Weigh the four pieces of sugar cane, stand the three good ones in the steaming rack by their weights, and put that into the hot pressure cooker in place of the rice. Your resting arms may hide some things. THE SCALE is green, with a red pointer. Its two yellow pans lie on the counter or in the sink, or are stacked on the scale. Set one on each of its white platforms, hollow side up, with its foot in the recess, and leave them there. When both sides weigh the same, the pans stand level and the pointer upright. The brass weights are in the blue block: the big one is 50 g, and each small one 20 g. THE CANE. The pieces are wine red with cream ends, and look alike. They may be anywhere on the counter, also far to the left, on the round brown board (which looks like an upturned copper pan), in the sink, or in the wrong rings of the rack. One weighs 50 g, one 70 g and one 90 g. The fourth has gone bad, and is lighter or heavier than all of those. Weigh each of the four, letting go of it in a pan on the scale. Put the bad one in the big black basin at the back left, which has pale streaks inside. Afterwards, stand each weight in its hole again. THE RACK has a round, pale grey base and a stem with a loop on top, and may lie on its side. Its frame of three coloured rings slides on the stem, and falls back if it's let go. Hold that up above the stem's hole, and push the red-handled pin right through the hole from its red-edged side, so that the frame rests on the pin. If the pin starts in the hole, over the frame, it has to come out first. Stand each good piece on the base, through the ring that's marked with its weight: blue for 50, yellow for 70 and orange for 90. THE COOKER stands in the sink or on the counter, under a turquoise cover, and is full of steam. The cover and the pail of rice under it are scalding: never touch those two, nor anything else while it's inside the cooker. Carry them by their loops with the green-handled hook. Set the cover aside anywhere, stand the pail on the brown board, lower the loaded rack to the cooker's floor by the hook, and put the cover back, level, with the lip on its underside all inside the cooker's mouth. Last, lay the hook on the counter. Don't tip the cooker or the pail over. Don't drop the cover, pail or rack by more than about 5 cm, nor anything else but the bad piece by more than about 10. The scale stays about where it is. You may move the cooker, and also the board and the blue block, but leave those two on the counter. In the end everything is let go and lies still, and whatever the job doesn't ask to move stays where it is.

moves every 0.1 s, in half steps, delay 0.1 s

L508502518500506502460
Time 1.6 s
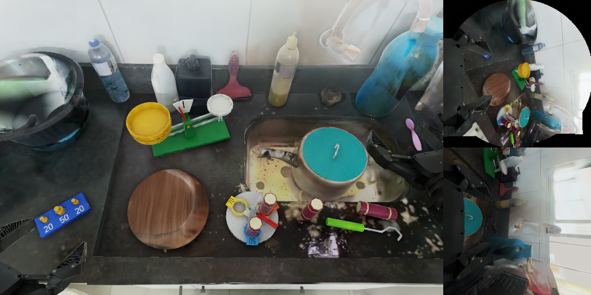C560 R595623344483526595598499518108e616652222 L431624287531557576593500463109e442621176

L516504535499512504460
L532508573498524508460
L545510605498534510460
L557514623496540509460
L558516629495542511469
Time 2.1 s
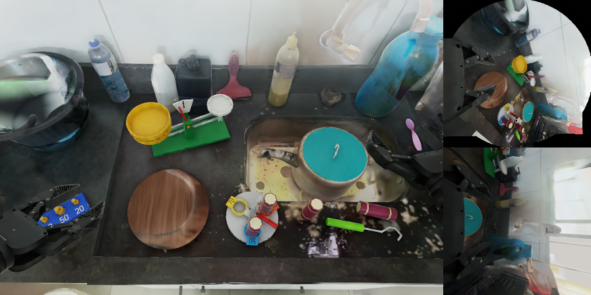C560 R595623344483526595598499518108e616652222 L439626305541560568584505446055e429615189

L559516631495544513482
L558516629495542513493
L551518623495538511500
L544518617493536511500
L521518583493524511500
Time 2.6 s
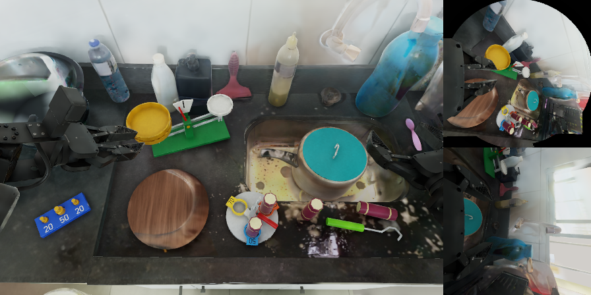C560 R595623344483526595598499518108e616652222 L456628338558566547556510418031e411590222

L499520555495514513500
L499520520497506505500
L497512503
L498504500
hold
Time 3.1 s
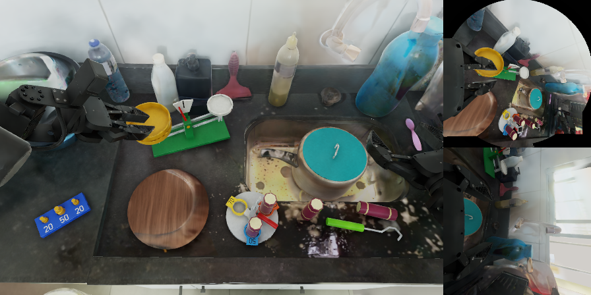C560 R595623344483526595598499518108e616652222 L458630348559570540547511412031e413567238

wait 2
L501516502
L505528503
L509548506
L512562509
L509554504
L504538499
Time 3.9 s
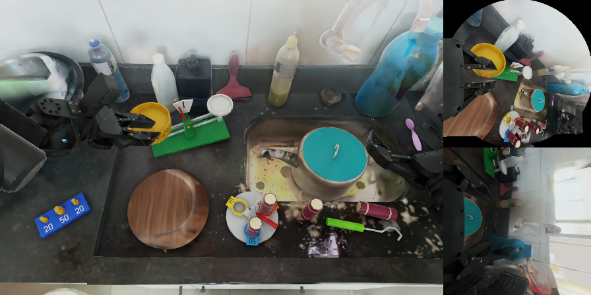C560 R595623344483526595598499518108e616652222 L460640349559570541547511413031e414568242

L501514502498500501470
L501504502498500501470
L501496502500500500480
hold
hold
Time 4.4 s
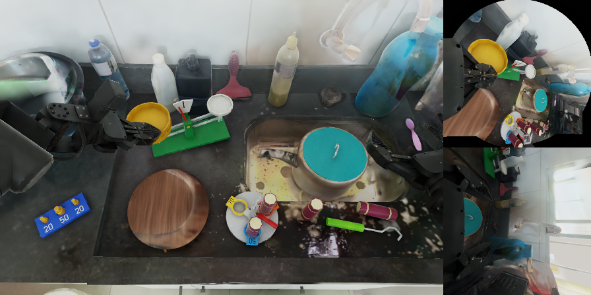C560 R595623344483526595598499518108e616652222 L460644349559571540547510412005e414568243

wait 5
L500482500
L500466500
L510446492
L515436481
L538452445502496500496
L555472416504492501496
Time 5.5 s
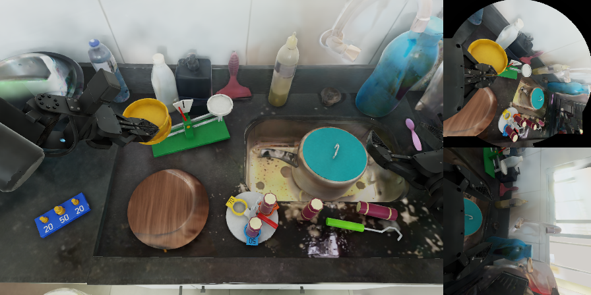C560 R595623344483526595598499518108e616652222 L462635345557572540549509413005e413569238

L589480410505492497496
L606476425505490497496
L622480461504492499496
L630488498504490501496
L615500519501490504496
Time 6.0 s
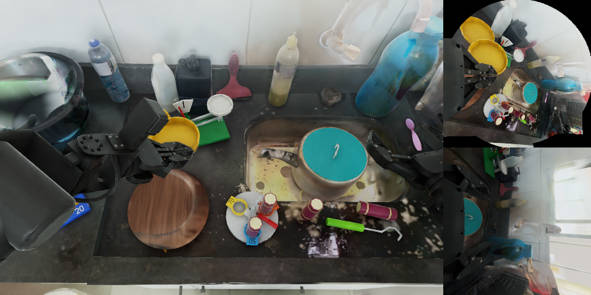C560 R595623344483526595598499518108e616652222 L486630329554569548559510420005e411579229

L603512525497492505496
L573514520497496503496
L548510514500498502496
L521506507
L508502502
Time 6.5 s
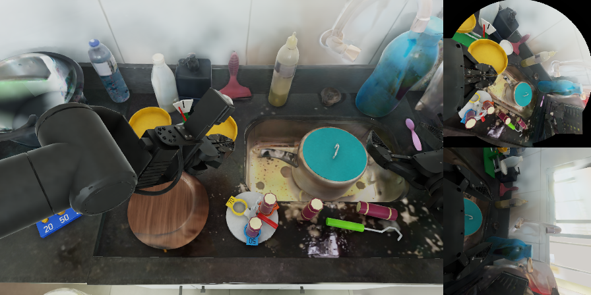C560 R595623344483526595598499518108e616652222 L506631334550570551564510423005e419554247

hold
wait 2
L504502517
L507504532
L518510564
L525516592500500502496
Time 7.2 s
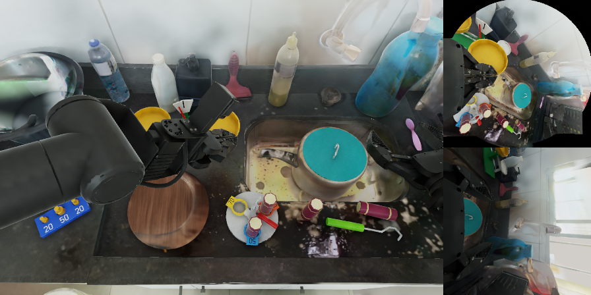C560 R595623344483526595598499518108e616652222 L508631340550570551564511424005e423552252

L518520607
L506522612
L494530585
L489536553
L493540521
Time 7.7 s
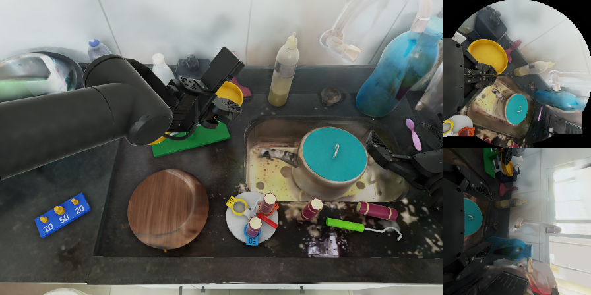C560 R595623344483526595598499518108e616652222 L510636364549570551564511424005e435551269

L499534506
L502528500
L500522500
L500512500500500502526
L500506500500500502526
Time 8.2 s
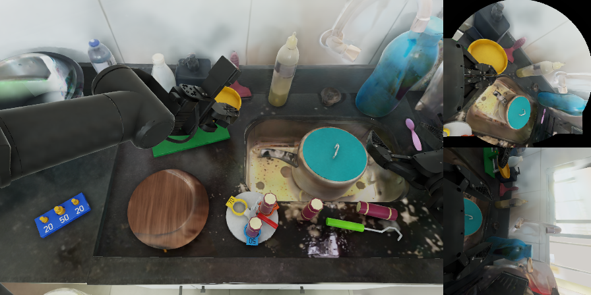C560 R595623344483526595598499518108e616652222 L510643365549571551564511424007e436555272

L500502498500500502521
L499502498500500502508
hold
hold
hold
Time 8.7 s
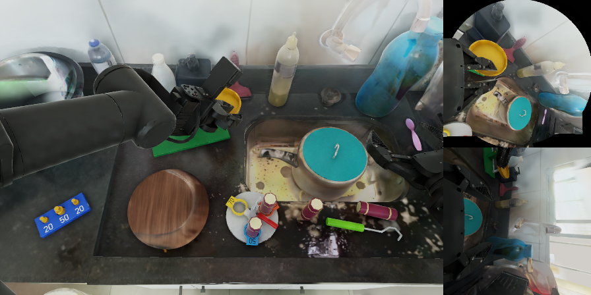C560 R595623344483526595598499518108e616652222 L510643365548571551564512424029e436555272

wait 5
L498484500
L497468497
L485442492500498498500
L475426486501496496500
L439444471503486495505
L410472454503480495505
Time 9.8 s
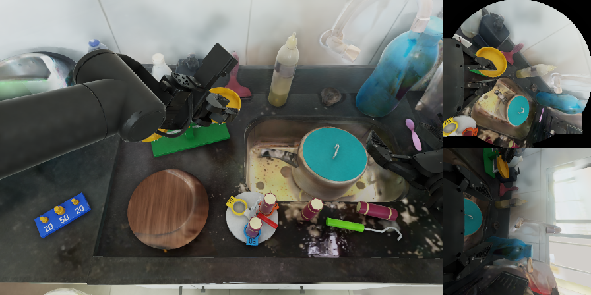C560 R595623344483526595598499518108e616652222 L505633362547571552566511425030e431552265

L389498440499476496500
L385498440499476494500
L385498440501476494500
L385500440503474495500
L389504440504474493500
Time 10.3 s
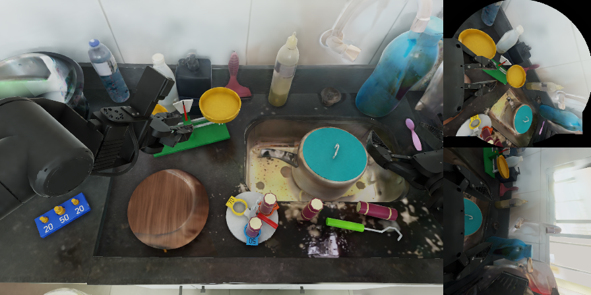C560 R595623344483526595598499518108e616652222 L476632347537570562580510441033e414567239

L389506440502474490500
L390508443504476491500
L389510447506476493500
L389522440502474492500
L387530438502474492500
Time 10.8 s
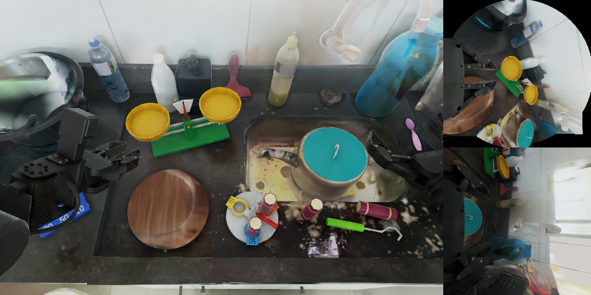C560 R595623344483526595598499518108e616652222 L446636332526567570592507460033e414602212

L385538438501474494500
L388544436499474496500
L388548436499476494500
L383552437501476494500
L389552439499474496500
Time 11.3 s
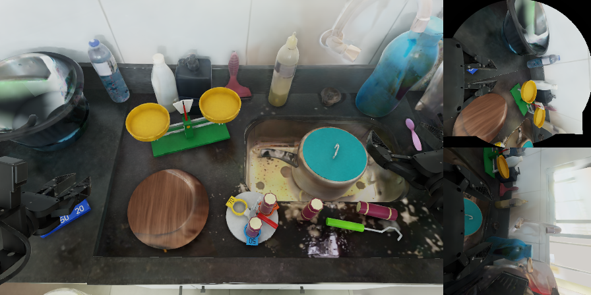C560 R595623344483526595598499518108e616652222 L417645317513564575598503481033e424613192

L399548441499476496500
L428532458501484496500
L452526470499490496500
L477512486
L489506493
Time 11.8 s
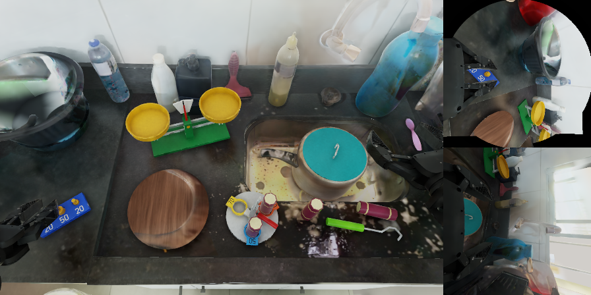C560 R595623344483526595598499518108e616652222 L398653307504564577600500495033e429615184

L497502497
L497502497
L497502497
L497502497
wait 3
L501512502
L503524505
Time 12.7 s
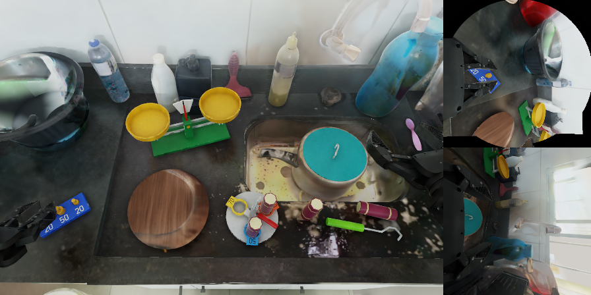C560 R595623344483526595598499518108e616652222 L397654307504564577600500495033e430615184

L504546509
L503560513
L504552511
L504534507
L501512504500498500476
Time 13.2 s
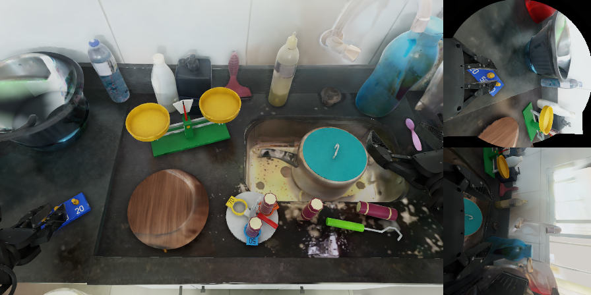C560 R595623344483526595598499518108e616652222 L398665308504564576600500495033e430617185

L501504502500498500476
L503500503500500500483
L501500502500500500492
L503500503500500500492
L503498503500502500492
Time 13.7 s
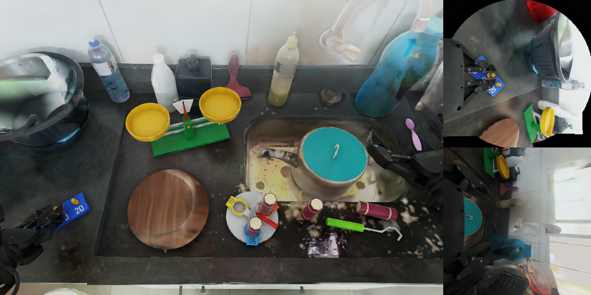C560 R595623344483526595598499518108e616652222 L397666309503565576600500496019e431618185

hold
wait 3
L500498502
L500496502
L500492502
L498490500
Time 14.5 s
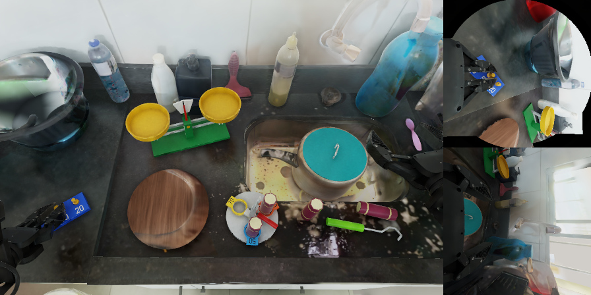C560 R595623344483526595598499518108e616652222 L398666309504565576600500495019e430617186

L498486501
L500486502
L500482502
L500480500
L506460508
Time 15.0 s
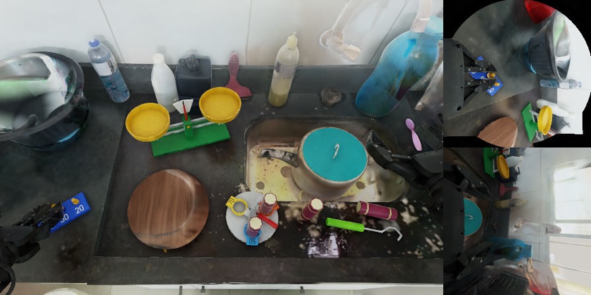C560 R595623344483526595598499518108e616652222 L397663309504565576600499496019e429617187

L513442515
L536424548503502503490
L559420570503504503490
L578418587502508500490
L579422591502508500490
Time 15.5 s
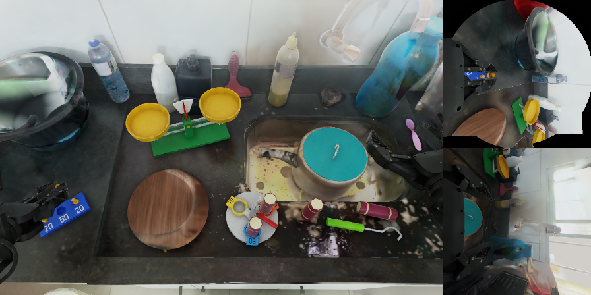C560 R595623344483526595598499518108e616652222 L407648319505565576600499494019e425616196

L582428596503508503490
L584436596502508500490
L588446597502508500490e463440594
L585452601502508500490e462412583
L582474596498508501490
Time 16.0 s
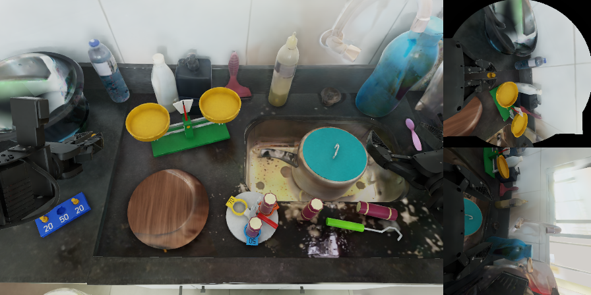C560 R595623344483526595598499518108e616652222 L429632343510564577599500488018e416609221

L575484584498506501490
L546490556
L548494559500504502490
L565496573502506500490
L555528554502506499490
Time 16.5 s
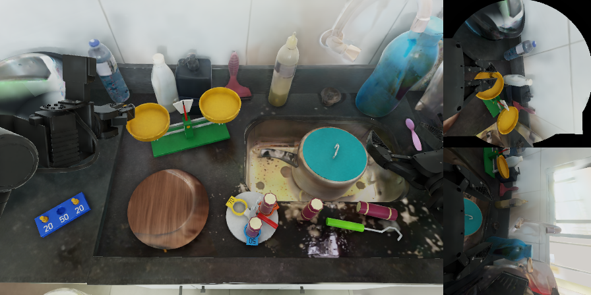C560 R595623344483526595598499518108e616652222 L445630362512565575599501484018e415599239

L528558527
L509574506
L509572498
L503550497
L503538497e508522494
